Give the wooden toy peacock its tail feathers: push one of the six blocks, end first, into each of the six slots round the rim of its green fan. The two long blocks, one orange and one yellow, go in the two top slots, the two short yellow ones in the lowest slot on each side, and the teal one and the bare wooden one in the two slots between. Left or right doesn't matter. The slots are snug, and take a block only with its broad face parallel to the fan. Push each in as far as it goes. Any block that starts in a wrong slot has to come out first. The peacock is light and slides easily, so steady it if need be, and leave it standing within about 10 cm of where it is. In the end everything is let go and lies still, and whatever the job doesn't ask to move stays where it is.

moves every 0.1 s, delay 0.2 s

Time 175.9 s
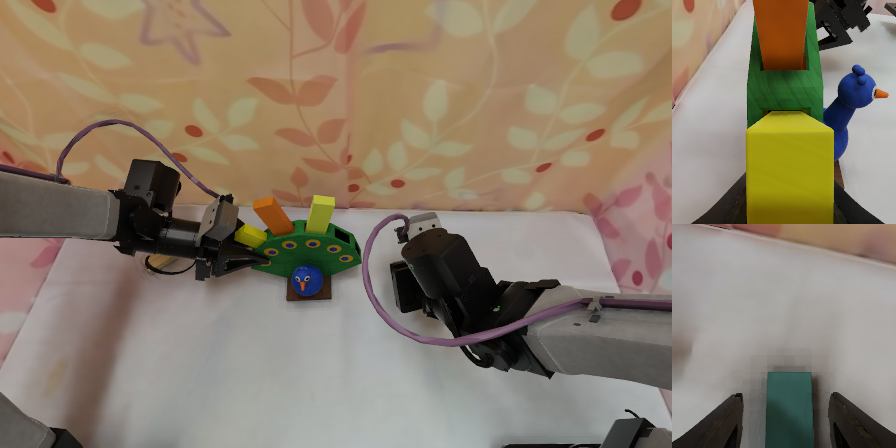C558 R532634308483574565597499526043 L475622309595533498501492400027

R500510500
R500509500
R499506501
R498504502
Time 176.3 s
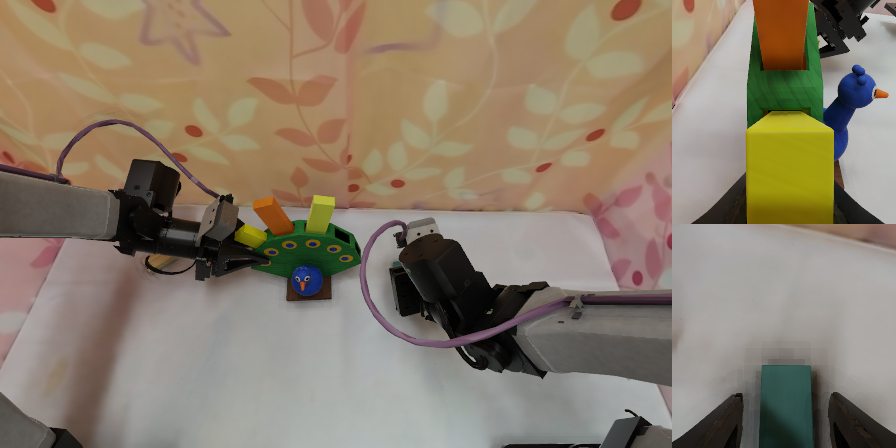C558 R532638307484575565597498526043 L475622309595533498501492400027

R498505502
R499505501
R500504500
hold
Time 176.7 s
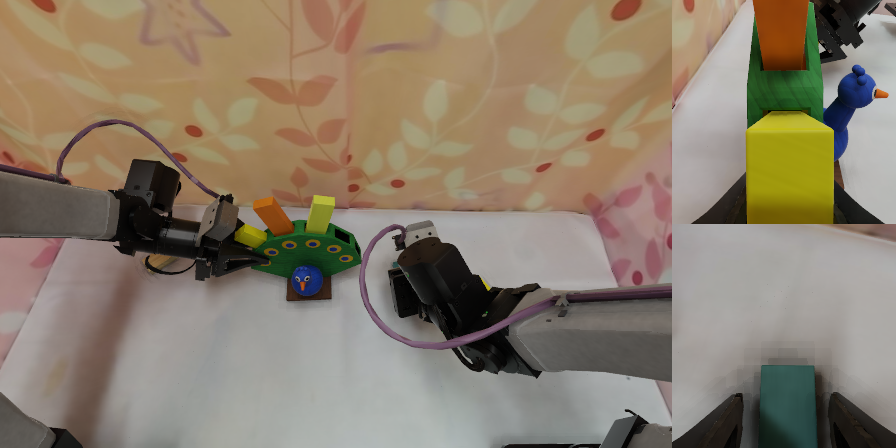C558 R532640308484574565597498526043 L475622309595533498501492400027

hold
hold
hold
hold
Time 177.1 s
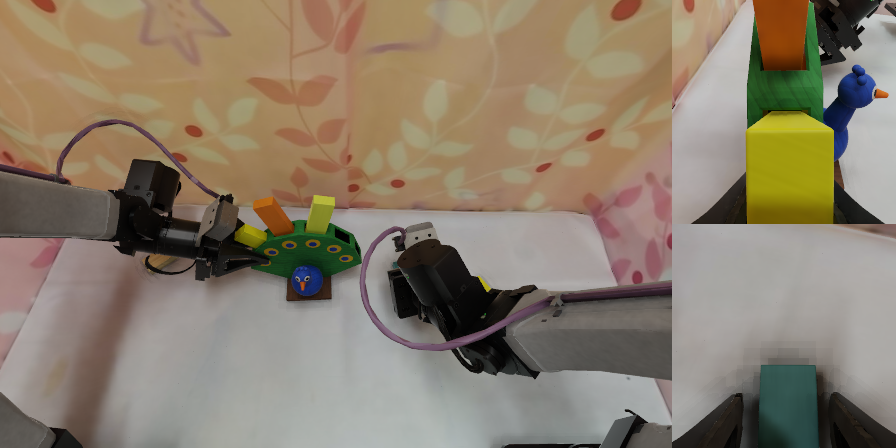C558 R532640308483574566597499526043 L475622309595533498501492400027

hold
R500502499
R500502499
hold
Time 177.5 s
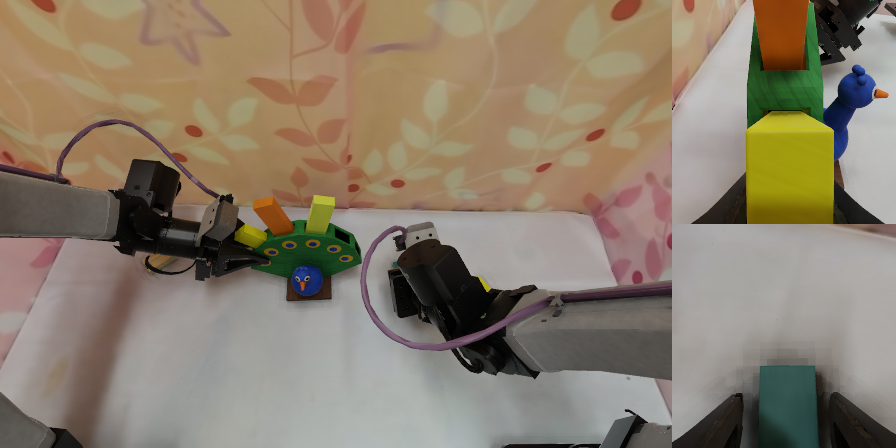C558 R532640308484574566597500525043 L475622309595533498501492400027

hold
hold
R500500500500500500460
R500500500500500500460
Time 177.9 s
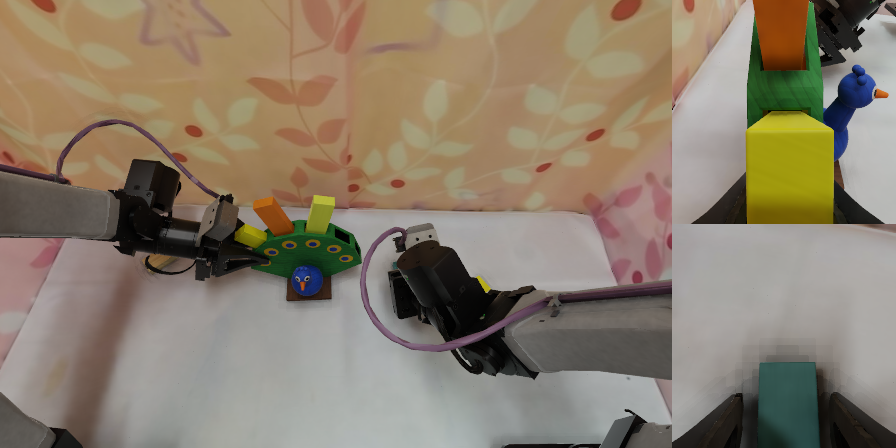C558 R532640307484574565597500524036 L475622309595533498501492400027

R500500500500500500472
R500500500500500500473
R500500500500500500473
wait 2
R507498494498502497490
R514496489496504495490
R526491475498515494490
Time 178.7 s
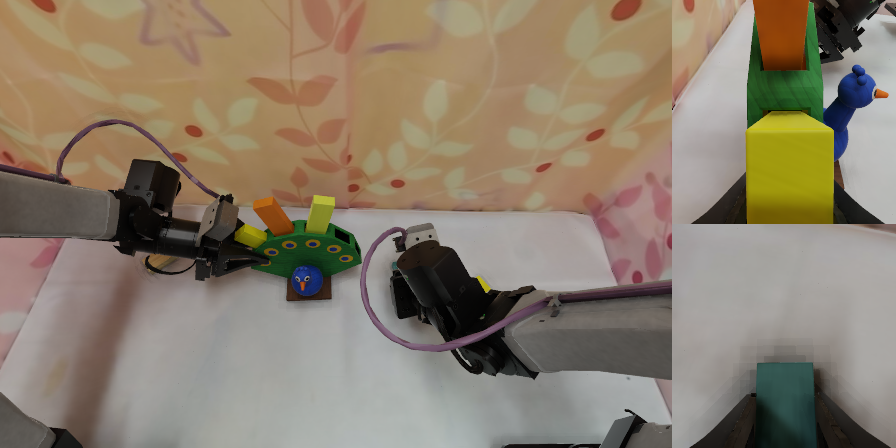C558 R532640307484574565597499524028 L475622309595533498501492400027

R535488463501526494490
R530492456502527497490
R525498458502525500490
R517504466501519502490
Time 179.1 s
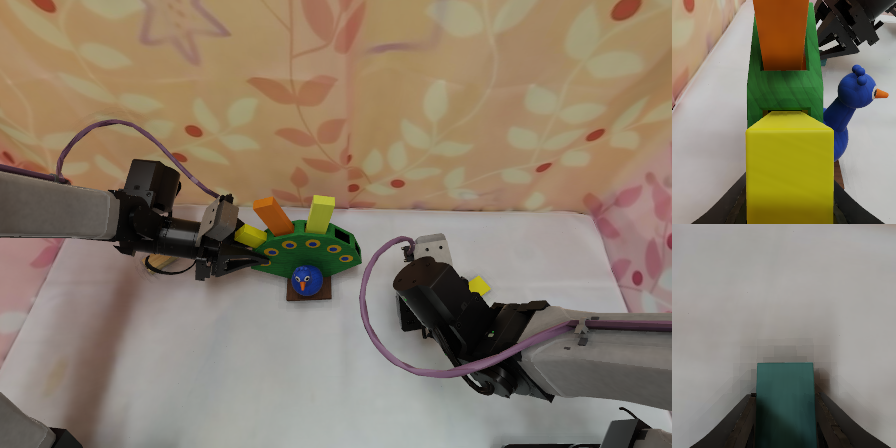C558 R536637298495574567599497511028 L475622309595533498501492400027

R510506473501513503490
R503505486501507504490
R499506495501503503490
R503505499500502500490
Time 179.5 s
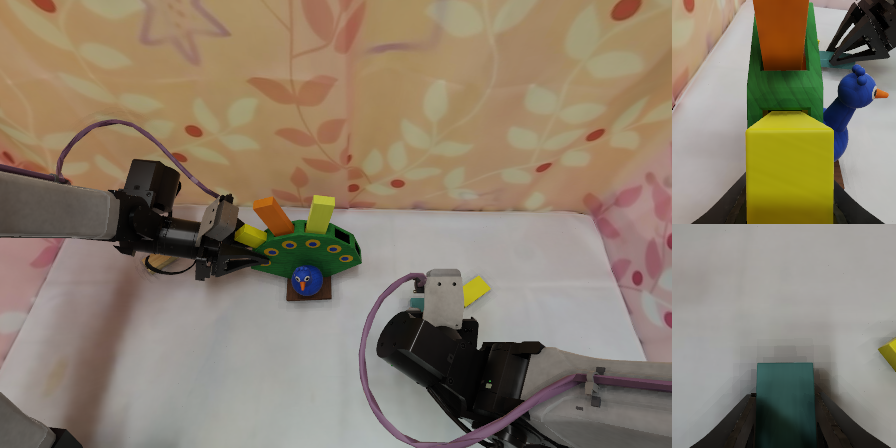C558 R536639288499573568600501500028 L475622309595533498501492400027

R504503499500501498490
R504501499
R504500500
R505500500500500498519
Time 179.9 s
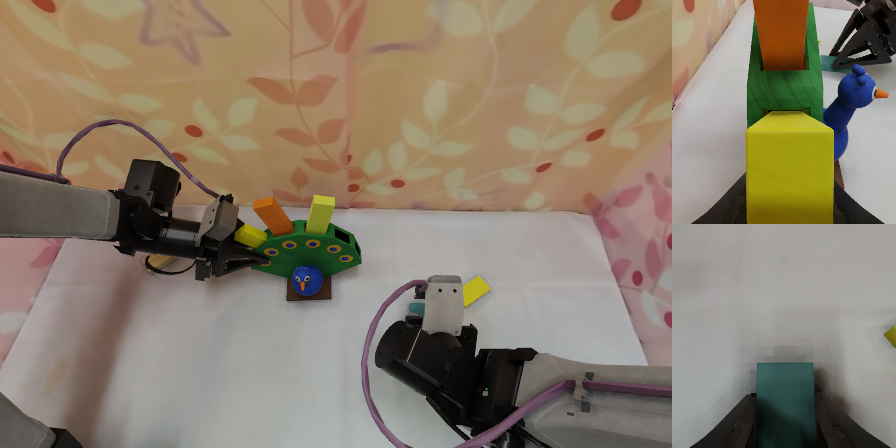C558 R536640288499574568600502499028 L475622309595533498501492400027

R505500500500500498519
R504500500500500498517
R504500500
R504499500
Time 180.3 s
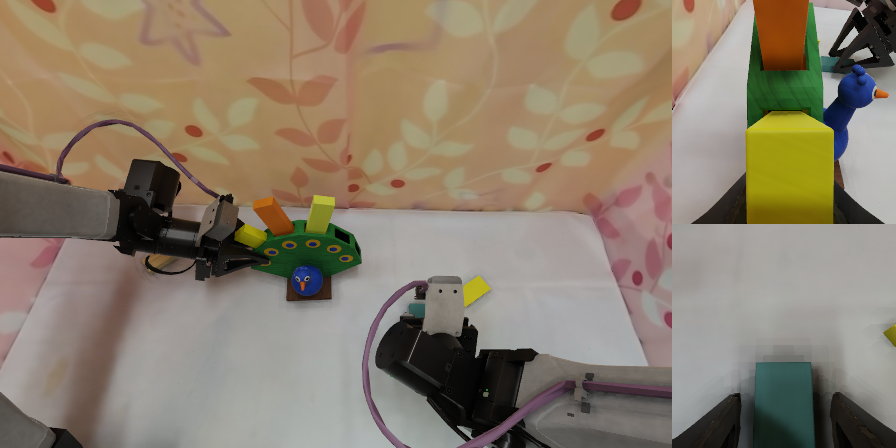C558 R537640287500574568600501499046 L475622309595533498501492400027

R503499500
R511504488483498494500
R518508475465496490500
R511503478460496494500
R501498481461496499500
R498498482462496501500
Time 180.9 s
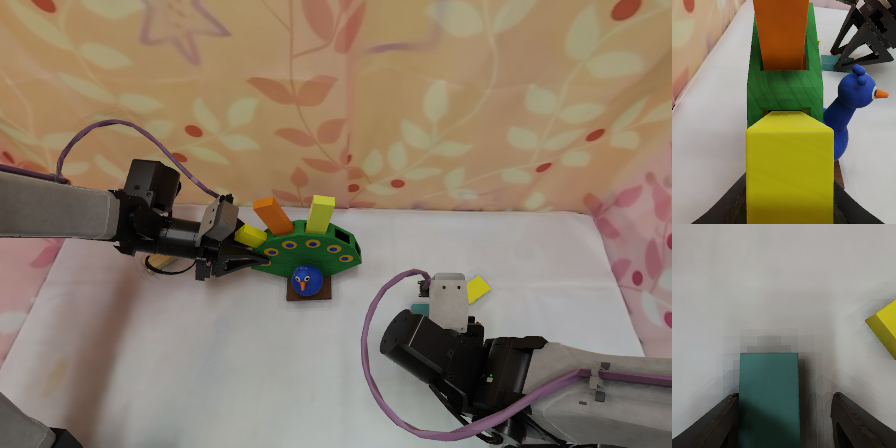C558 R540640286504587549600496498046 L475622309595533498501492400027

R498497482463496501500
R499497483463496501500
R499496481463496501500
R500494480463497501500
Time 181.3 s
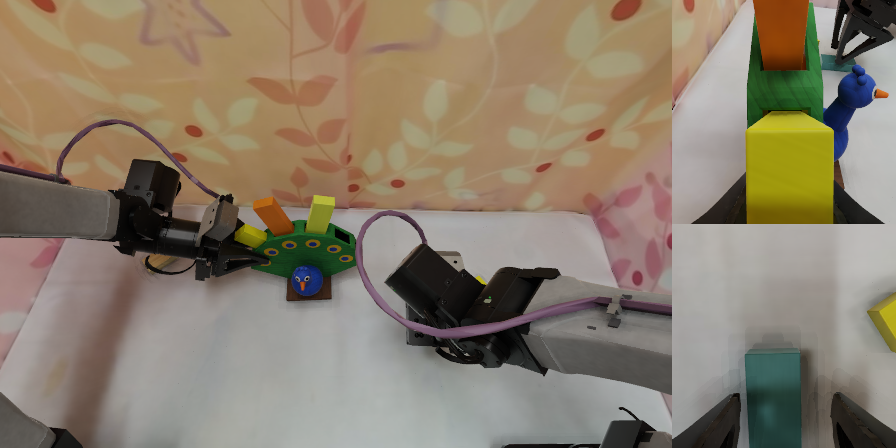C558 R539638287503597524600498498046 L475622309595533498501492400027

R500492480462497502500
R500490480462498502500
R500489480462498502500
R500487481462499502500
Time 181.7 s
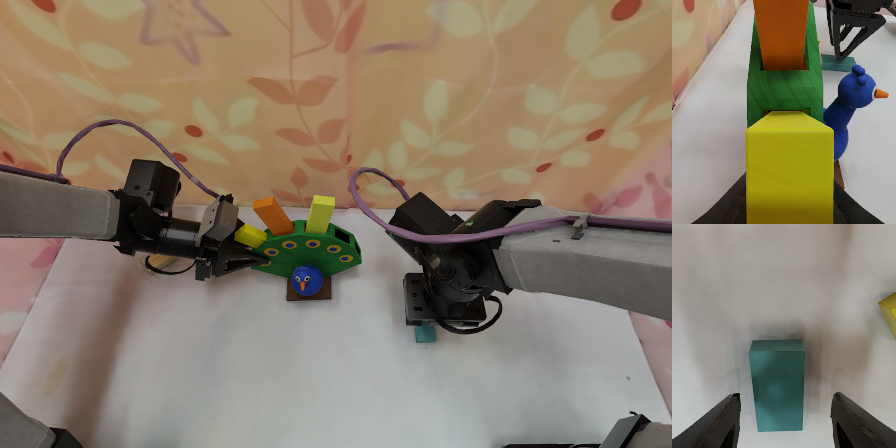C558 R539636287502600494600498498046 L475622309595533498501492400027

R500485481462499502500
R500485484463500502500
R499485486464500502500
R497492493477500503500
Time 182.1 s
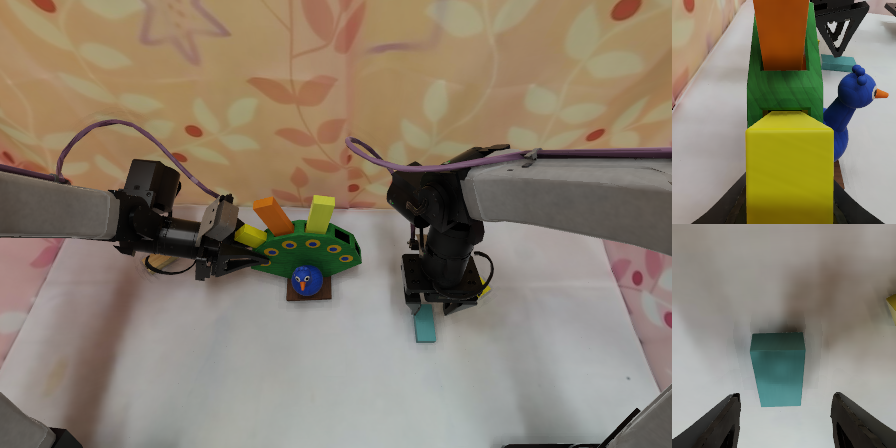C558 R539634289501594465600498499046 L475622309595533498501492400027

R496499499490500503500
R496498496495501503500
R496497496496501502500
R496497495496501502500
